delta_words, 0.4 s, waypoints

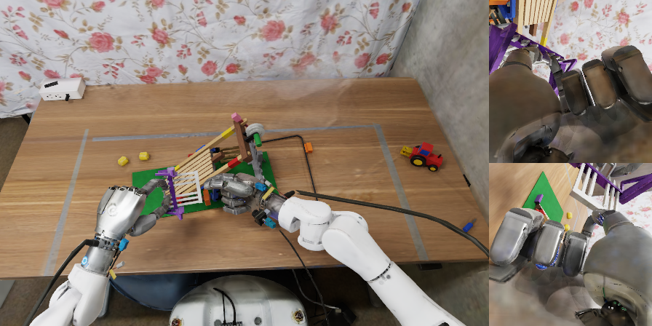R -99 702 418, -100 -6 -3, 7 -81 -58, 0, tips -35 -162 231, -36 -165 233, -19 -148 138, 2 -149 134, 22 -157 126. L -188 694 385, 40 61 68, -19 -67 72, 15, tips -68 157 223, -69 181 225, -35 155 127, -17 158 124, 2 165 116. Camera 896, 0 83 56, 100 0 0

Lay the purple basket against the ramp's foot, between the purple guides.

R left 12 near 4 tipaway 0t500501500i500500500m500500500r500500500l500500500 L right 0 close 15t500500500
